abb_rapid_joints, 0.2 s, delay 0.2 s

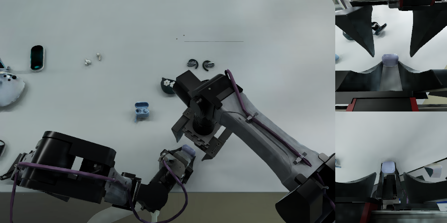R joints 57 142 134 -83 -1 76, 222 11 61, -2 0 -100, -32 -95 1, 86. L joints -81 128 43 75 -64 -9, 209 20 20, 95 -30 -8, -30 -95 -1, 45. Camera 4 2 706, 42 16 -89, 35 -94 -1
T_ROB_R: MoveAbsJ [57.2,141.6,133.6,-82.7,-0.7,75.7], vmax, fine, tool0;
T_ROB_R: g_MoveTo 85.9;
T_ROB_L: MoveAbsJ [-81.4,128.5,42.7,75.4,-63.6,-8.7], vmax, fine, tool0;
T_ROB_L: g_MoveTo 45.3;

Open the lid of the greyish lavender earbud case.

T_ROB_R: MoveAbsJ [57.3,143.3,135.7,-83.2,-0.7,75.9], vmax, fine, tool0;
T_ROB_R: g_MoveTo 53.4;
T_ROB_L: MoveAbsJ [-81.3,128.4,42.4,74.5,-63.2,-8.6], vmax, fine, tool0;
T_ROB_L: g_MoveTo 28.6;
